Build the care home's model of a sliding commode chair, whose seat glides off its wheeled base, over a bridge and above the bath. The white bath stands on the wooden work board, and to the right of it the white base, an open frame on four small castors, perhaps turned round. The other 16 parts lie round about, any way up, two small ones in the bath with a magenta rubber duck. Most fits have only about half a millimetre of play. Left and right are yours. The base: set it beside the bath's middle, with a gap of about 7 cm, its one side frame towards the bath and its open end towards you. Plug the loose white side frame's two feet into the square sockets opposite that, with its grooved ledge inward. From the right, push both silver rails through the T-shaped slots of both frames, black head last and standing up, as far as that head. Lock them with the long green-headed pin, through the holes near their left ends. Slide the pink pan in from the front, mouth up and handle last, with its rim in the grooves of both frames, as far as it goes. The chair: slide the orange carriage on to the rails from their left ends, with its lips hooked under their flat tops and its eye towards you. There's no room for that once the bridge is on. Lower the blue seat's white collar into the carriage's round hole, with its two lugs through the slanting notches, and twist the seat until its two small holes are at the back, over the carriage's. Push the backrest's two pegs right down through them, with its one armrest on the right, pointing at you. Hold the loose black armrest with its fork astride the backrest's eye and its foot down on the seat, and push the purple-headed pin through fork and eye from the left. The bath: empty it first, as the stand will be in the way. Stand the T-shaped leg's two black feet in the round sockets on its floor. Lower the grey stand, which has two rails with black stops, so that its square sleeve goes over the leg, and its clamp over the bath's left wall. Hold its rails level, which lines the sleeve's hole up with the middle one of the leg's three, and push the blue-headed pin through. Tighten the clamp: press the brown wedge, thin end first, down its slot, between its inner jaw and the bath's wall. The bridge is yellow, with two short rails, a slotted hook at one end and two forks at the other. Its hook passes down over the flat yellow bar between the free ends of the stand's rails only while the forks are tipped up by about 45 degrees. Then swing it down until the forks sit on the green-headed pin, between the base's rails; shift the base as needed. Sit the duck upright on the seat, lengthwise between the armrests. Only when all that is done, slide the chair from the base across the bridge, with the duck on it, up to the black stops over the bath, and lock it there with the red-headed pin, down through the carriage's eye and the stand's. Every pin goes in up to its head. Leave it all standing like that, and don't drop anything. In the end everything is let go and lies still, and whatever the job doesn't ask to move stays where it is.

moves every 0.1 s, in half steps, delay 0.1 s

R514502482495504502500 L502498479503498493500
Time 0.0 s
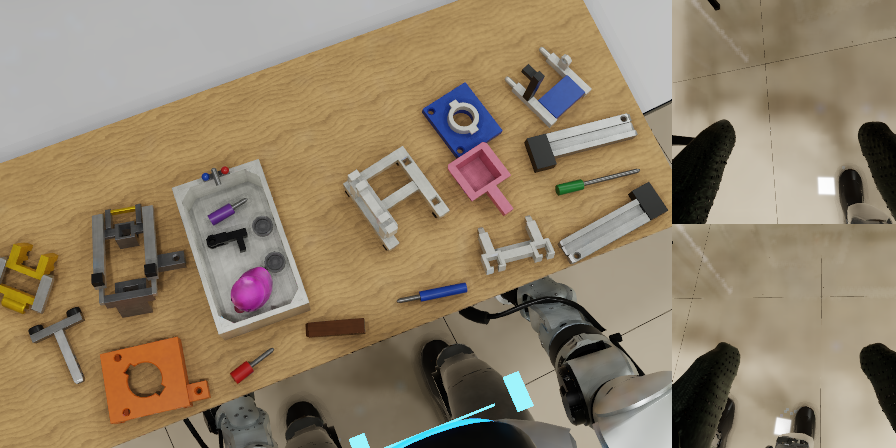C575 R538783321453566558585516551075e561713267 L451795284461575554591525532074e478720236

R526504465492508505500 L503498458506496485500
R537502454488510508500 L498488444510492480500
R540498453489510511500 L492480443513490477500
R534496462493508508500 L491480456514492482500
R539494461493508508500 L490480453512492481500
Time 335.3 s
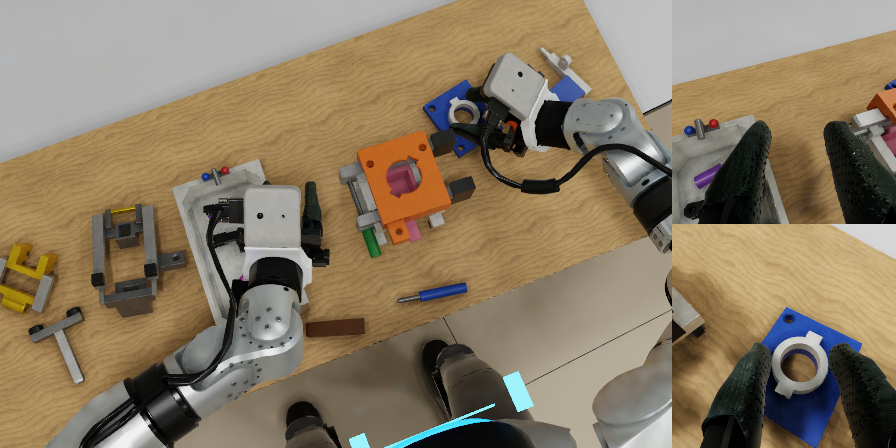C575 R529729347426558534543501590035e580688289 L483707318502549587600499498031e444681248

hold
hold
hold
hold
hold
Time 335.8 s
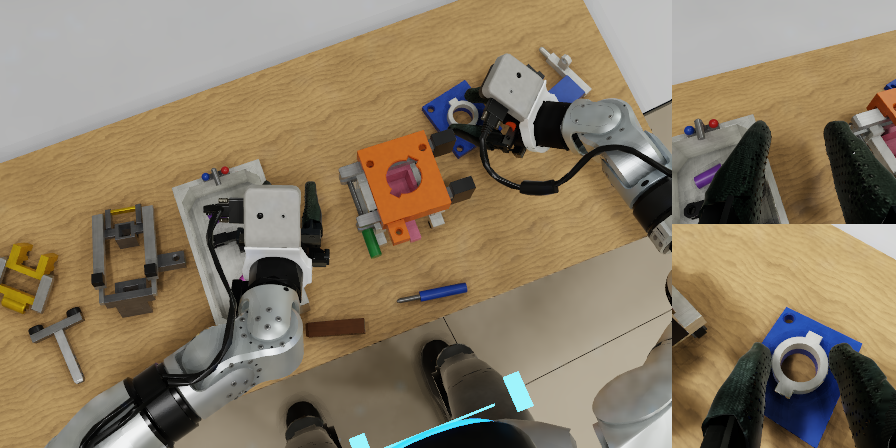C575 R529729347426558534543501590035e580688289 L483707318502549587600499498031e444681248

R495482496 L498484493503504499540
R488460491 L498466484504510495540
R482452491503498493490 L503452482510524491528
R478450496509498488490 L508444486515534484509
R488464508516496476490 L506440490515540482500
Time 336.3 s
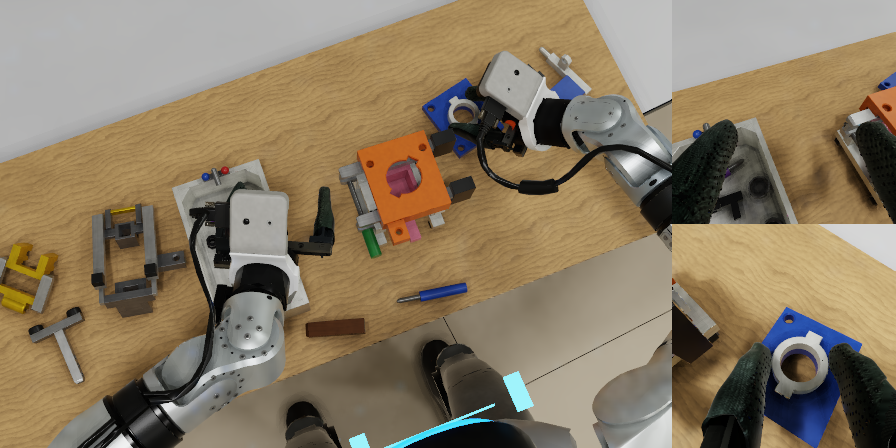C575 R528725345429561535542498591035e582685290 L481702316510546588599496491072e442678243

R496474516521494469490 L505436491514544482500
R504482523525492463490 L502436494510544480500
R507484526528492461490 L497432497508542480500
R507482526529490464490 L494434500507538477500
R507478526529490464490 L491434501503536475500
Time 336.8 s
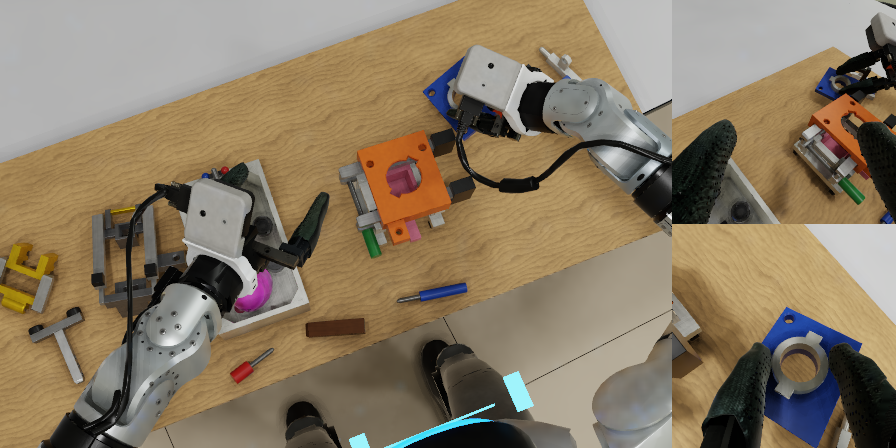C575 R528720349443571541533474591035e581680293 L483690314545536582590484459073e440672235

R504474527531488465490 L490440503502534473500
R502470527533488466490 L492444503501534470500e503510525
R502466529534486468490 L495450502502532468500e505516532
R500462528534484468490 L494450504502530467500
R496458526535484471490 L497456507503524469500
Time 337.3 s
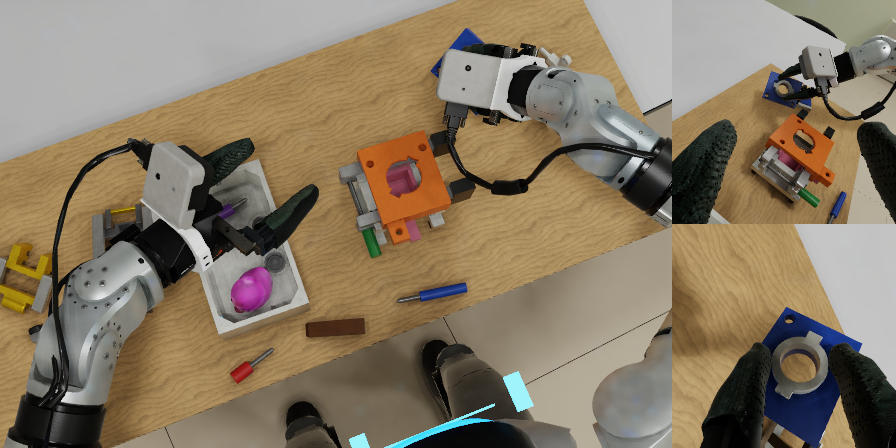C575 R529715354456573552514448585035e579675296 L483680314572523566569467436073e440673239

R493456523535482471490 L503462510503522471500
R489454522536480473490 L502472507503512482500
R487450523537480476490 L499482504502504490500
R484448519537478476490 L497490501
R482444519538476478490 L500490500
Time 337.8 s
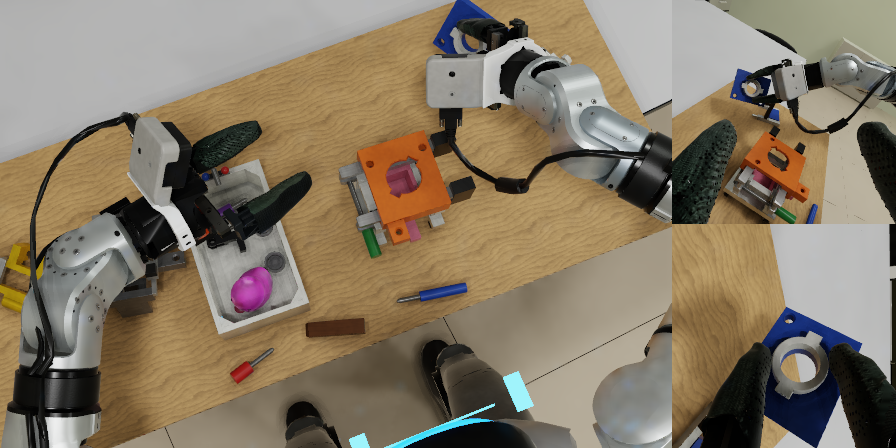C575 R528707358463568564490429570035e577671297 L484675316581512557556458429073e442674245

R479442515538474478490 L500490500
R475442514538474480490 L501490498e502512505
R472438511539472483490 L501490498e502514505
R471438508540472486490 L498488499
R468436505541470488490 L497482501
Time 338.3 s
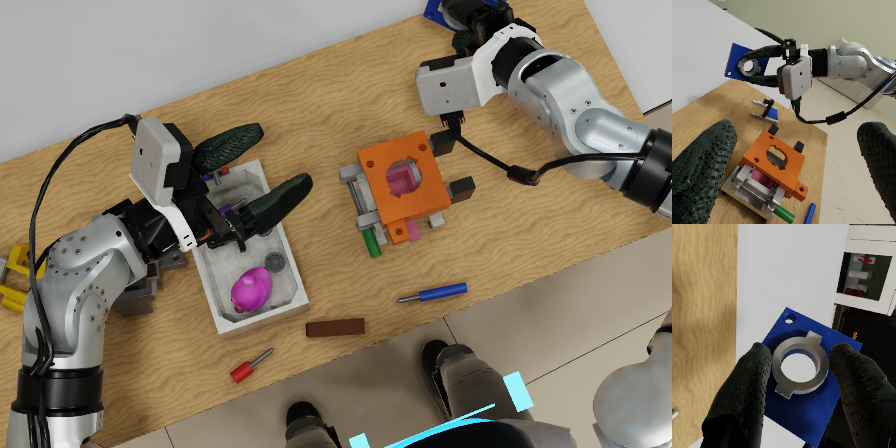C575 R524698360459556572467418546035e578668297 L484676316581512557556457429073e442676245

R463436501540470490490 L500488500
R462438498540470490490 L500488500
R463438496540470492490 L500488500
R462438492540468492490 L498488499
R461440489539468494490 L500488500
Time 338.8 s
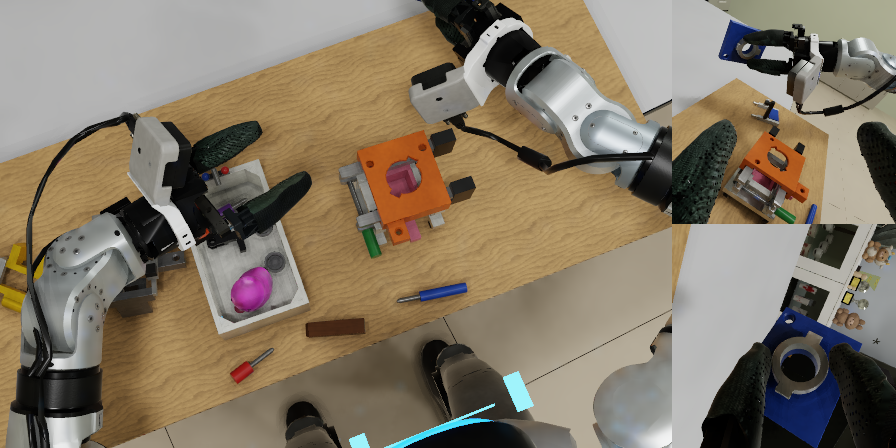C575 R517687359446541574452413513035e578665296 L484675316581512557556457429073e442676245

R460442487538468496490 L501488498
R461444485538468496490 L500488500
R463446484537468497490 L501488498
R463450479537468497490 L498488499
R464454475537468499490 L498488499
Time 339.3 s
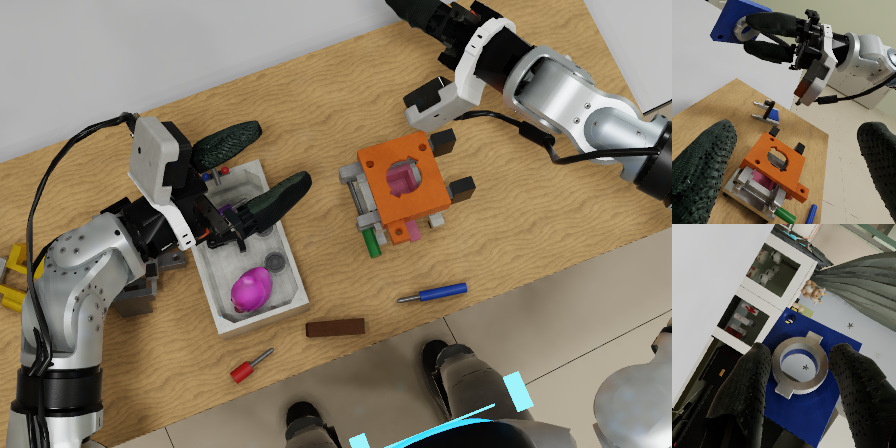C575 R508678355429526565450416478035e578664296 L484675316581512557556457429073e442676245

R463456473539468500490 L498488499e503510503
R464460471538468502490 L498488499e503510503
R463464468536466501490 L500488500
R464470465536466501490 L498486499
R466474461536466501490 L501488498
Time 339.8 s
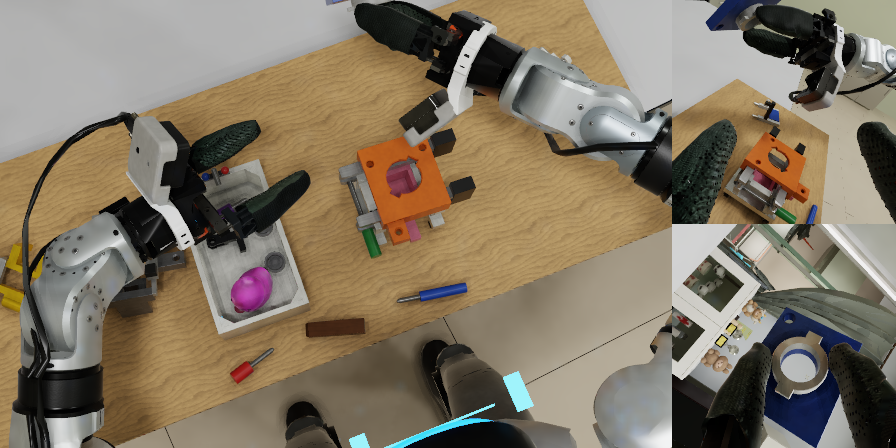C575 R500673348414512550459426447035e578664297 L483675316581512557556457429073e442677246

R468480460536466501490 L501490498
R471484459536466501490 L501490498
R474488458536468501490 L501490498
R475492458535468503490 L501490498
R478498457535468503490 L501490498
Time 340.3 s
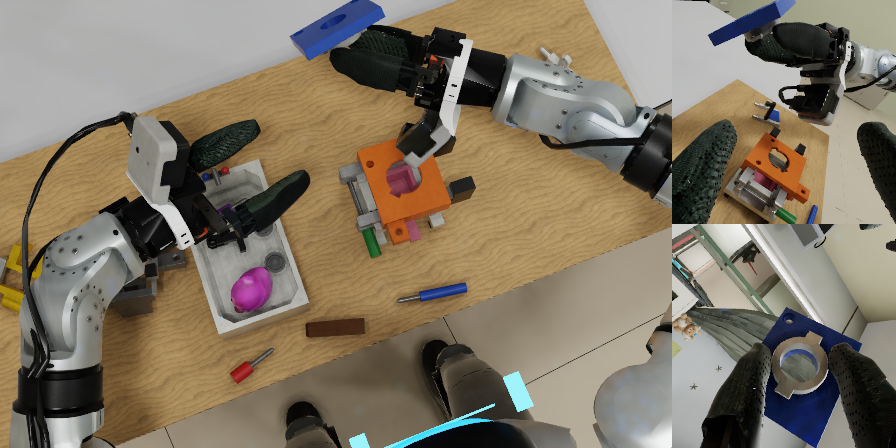C575 R494672337404503526477442422035e576665298 L483675316581512558556457429073e443677246

R482504459538468502490 L501490498
R488512459537468499490 L501492498
R491516458537468499490 L501496498
R497518464532472500490 L500496500
R497518469528476500490 L500496500
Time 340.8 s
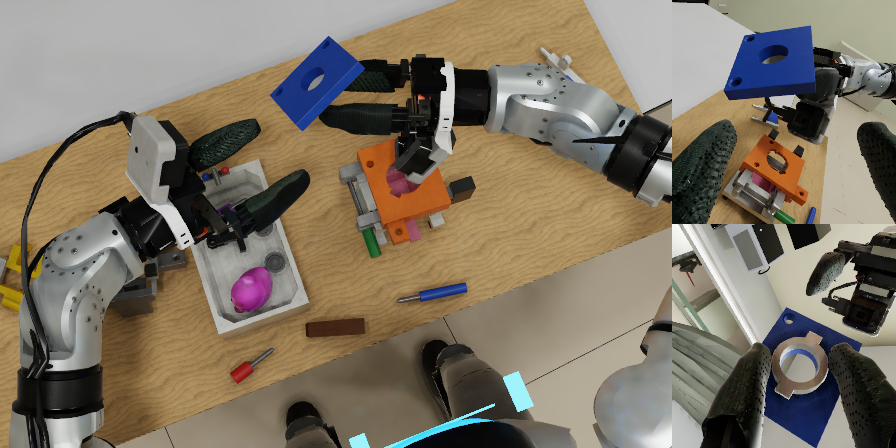C575 R490675327400500501499464407035e574667299 L483675316581511557556457429073e443677246

R499514476524482499490
R499506487517488500490 L500496500
R499504491513492501490
R498504493512492502490
R497504490512492502490
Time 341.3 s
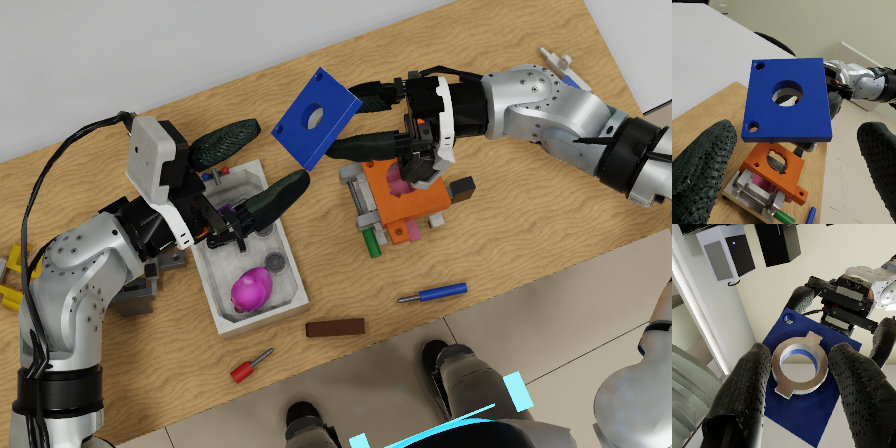C575 R490679322401503488511477403035e573669299 L483675316581511557556457429073e443677246

R497502490513492501490
R499502491511492500490
R497502490511492500490
R497496497507496503490
R497494501505498504490
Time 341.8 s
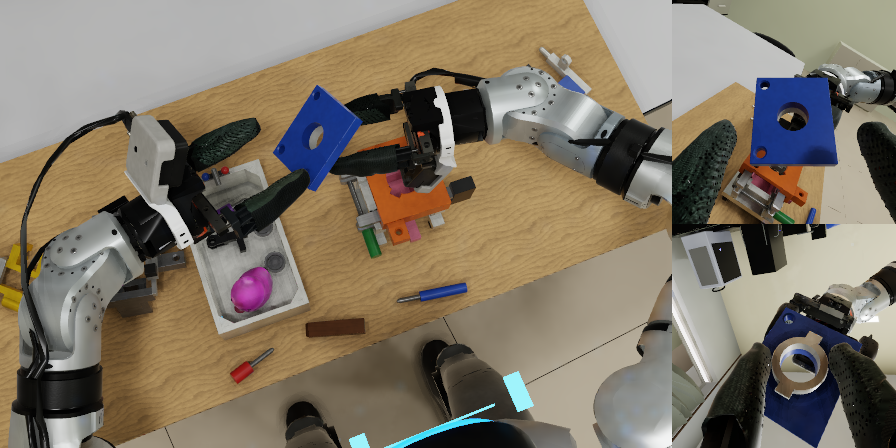C575 R491682319402505482517483403035e572669300 L483674316581510557556457429073e443677246

R496492505
R496492505
R496492505
R499492504
R499492504
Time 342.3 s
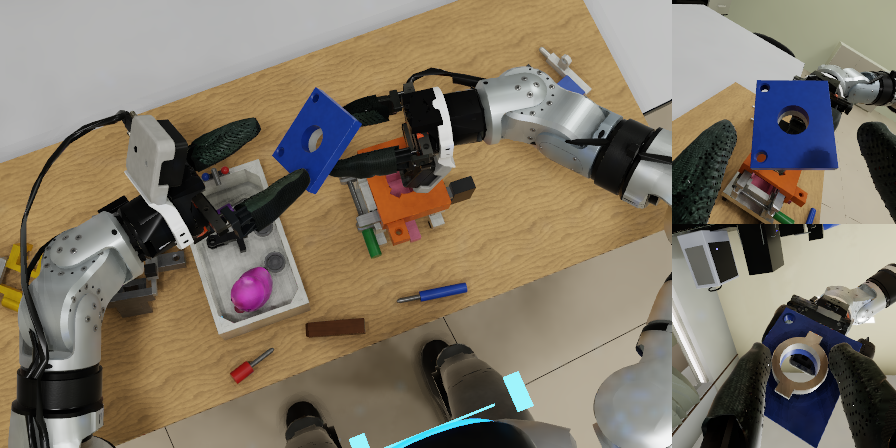C575 R491682318402505481518484403035e572670300 L483674316581510557556457429073e443677246

R497492503
R498490506
R498490506
R498490506
R498490506
R498490506
R496490505
R496490505 L512504507503500499500
R499492504 L523506513503498497500
R497490503 L523506513503498497500
R497490503 L520502510
R497492503 L515502510
R497490503 L517502511
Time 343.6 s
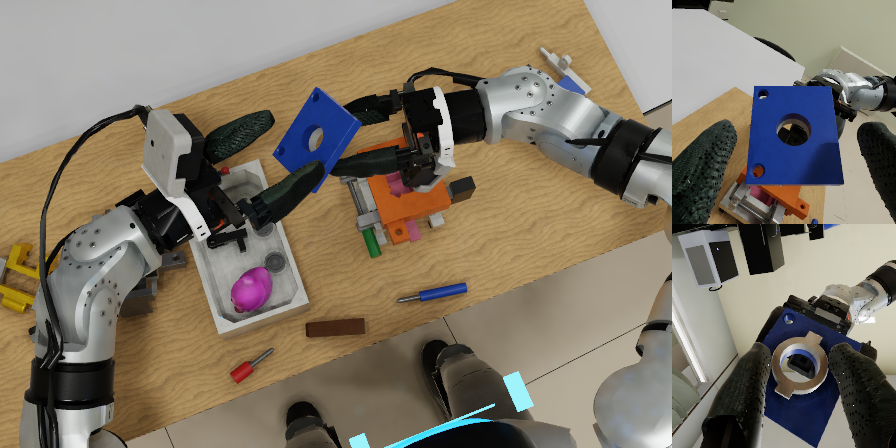C575 R491682319402505481518484403035e572670300 L487675318581509558556457429073e443679248

R497490503 L515502510
R497490503 L512502509
R497490503 L508504507
R497490503 L510504508
R497490501 L510504508
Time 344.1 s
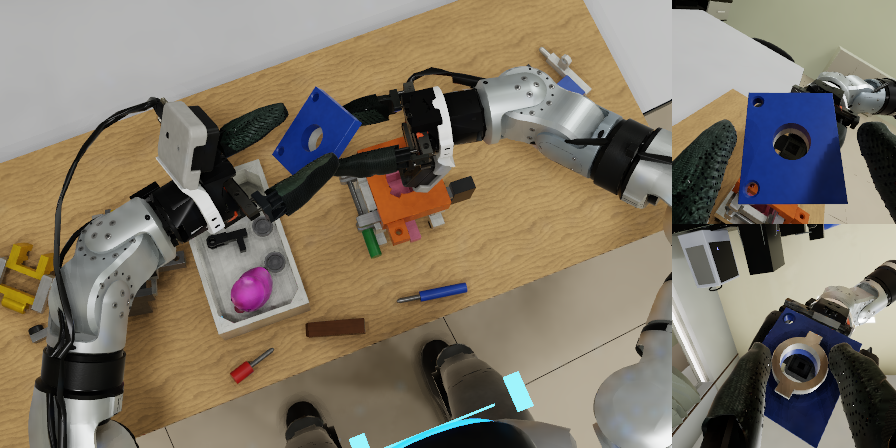C575 R490682319402505481518484403035e572670300 L489675320581508558555457428073e444679250

R497492501 L510504508
R498496499 L507504505
R500496500 L505504504
R500496500
hold
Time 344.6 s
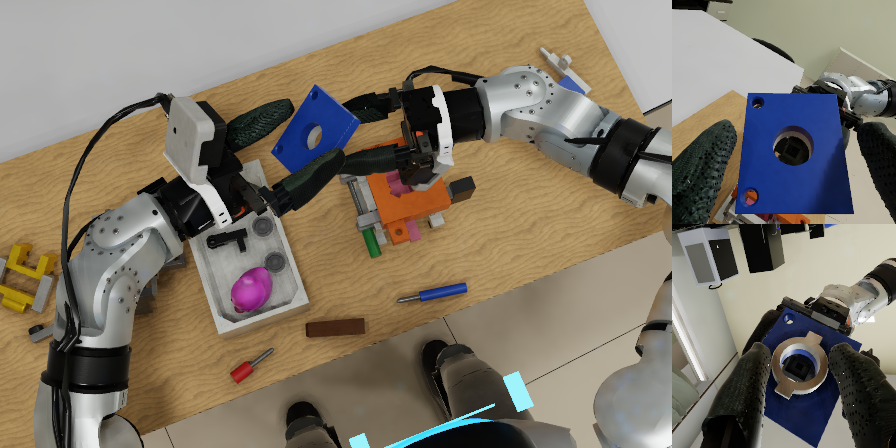C575 R490681319402504481518484403035e572670300 L491675321581508558556457429073e445680251

hold
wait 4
L500500500502500501460
L500498500502500501460
L501498498501500498460
L501500498500500500460
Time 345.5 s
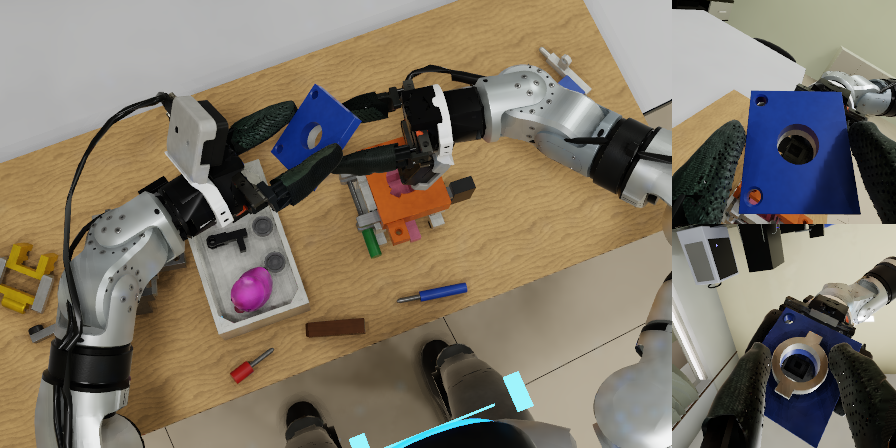C575 R490681319402504481518485403035e572670300 L491675321581508559556458429062e445680251

L501498498500500500460
hold
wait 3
R500500500500500500514
R500500500500500500514
R500500500501500498512
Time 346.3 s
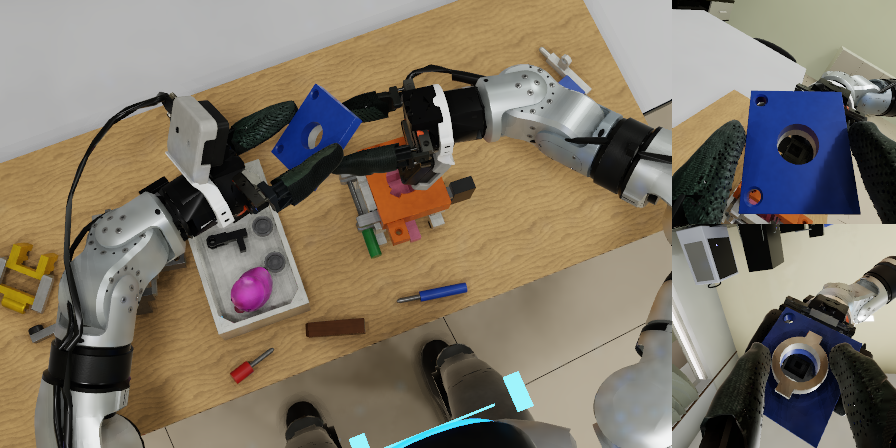C575 R490681319402504481518485403041e572670300 L491675321581509559556458429062e445680251

hold
hold
R500504500
R500504500
R500504500
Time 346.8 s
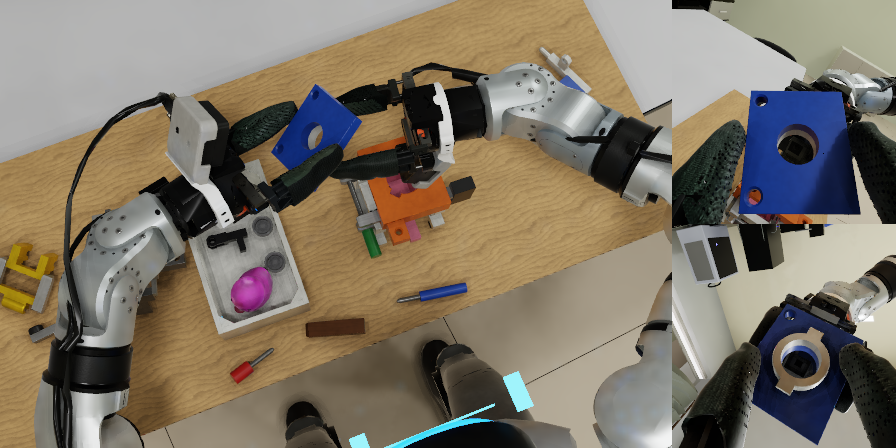C575 R490680319402504481518485403048e572669300 L491675321581509559556458429062e445680251

R501504498
R514504501
R530502505
R542504508
R543502506
R548502510 L497520507494496504490
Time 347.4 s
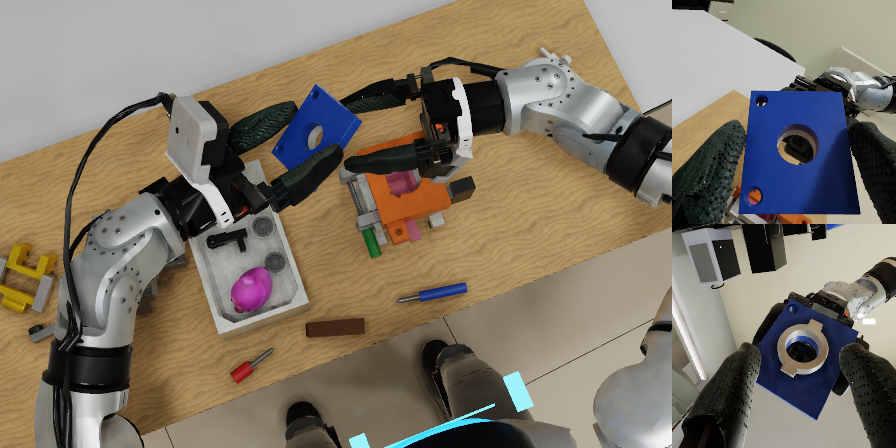C575 R495680320402505482517485403048e574669299 L491675321581508559556458429062e445680251

R554502515497500503500 L495536513487492510490
R544496519490508513500 L498558521479488522490
R531488521484514526500 L503574525474484528490
R521480519479520533500 L514578525476484534490
R518476520478522534500 L524578522479484537490
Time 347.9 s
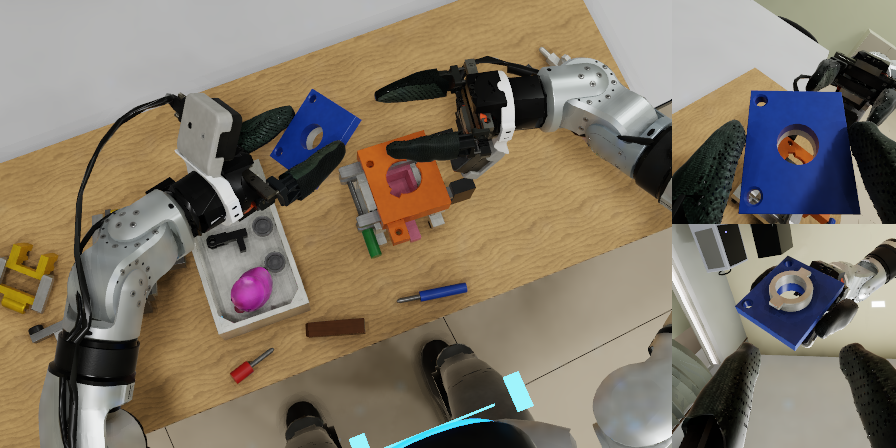C575 R505680324401495488513480403048e579670296 L491684324574524563566457438062e446679253

R518474520478522534500 L542572512484488541490
R520476521475522536500 L549564506488488542490
R522480521474522535500 L559554497494488543490
R522480521474522533500 L564546495499488542490e537522538
R524482522472522532500 L566534489505488543490e544526541
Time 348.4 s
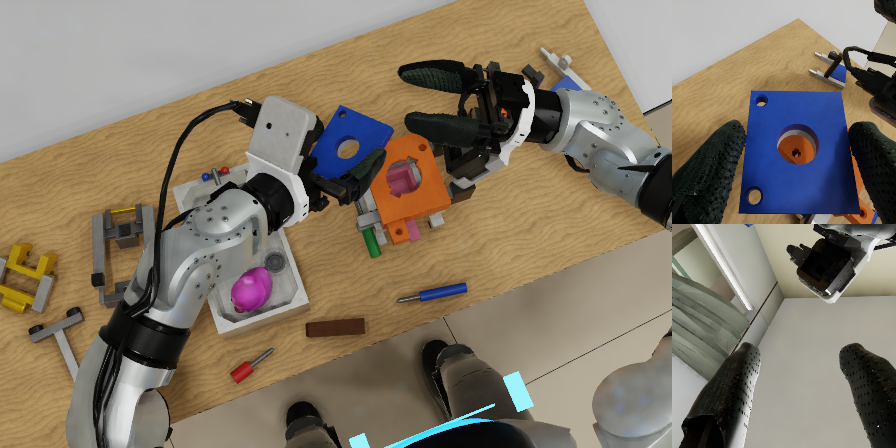C575 R509675329405471508503465406048e582675293 L500698326555550566583475450062e451681259

R525484523472522532500 L563524488509488542490
R528490522471522531500 L547520488512490535490
R530490522471522530500 L541526488510492525490
R532492523469522529500 L524520494507494516490
R534494524469522529500 L511510498504498506490
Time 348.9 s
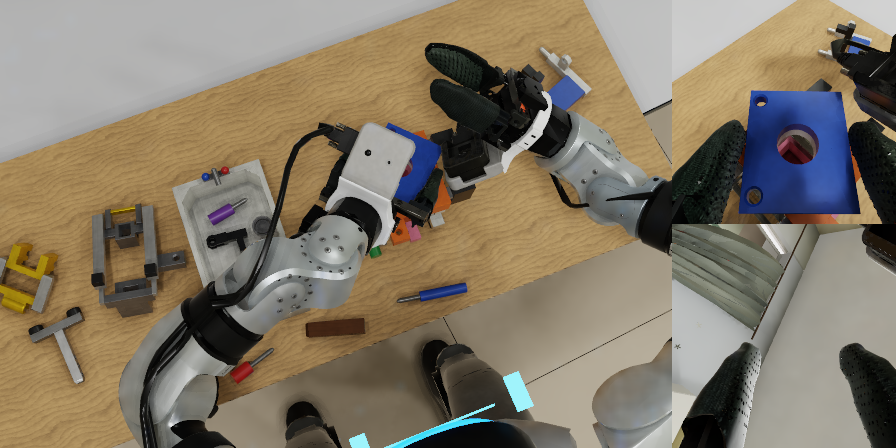C575 R515672335417454532497446416048e584678290 L512704324538558572589498455062e459685265

R534500522468520528500 L502504501e510518502
R534500522468520528500 L502504501e513520501
R534502522466520527500 L499500504
R535504520466518527500 L496498505
R537508521466518526500
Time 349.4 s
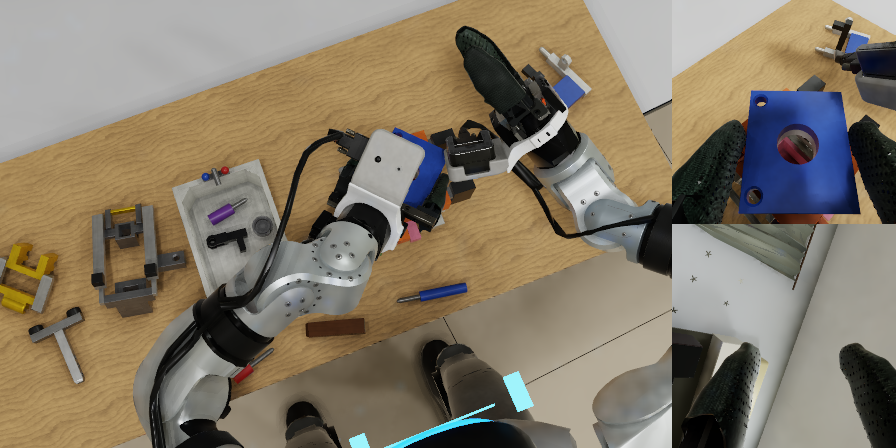C575 R523672341435450557497427432048e586681288 L513704323538558572589499455062e461688266

R538510519466518526500
R538512519465518525500
R537514516464516527500
R537514516464514527500 Le512514502
R535518516464514527500 Le514514503
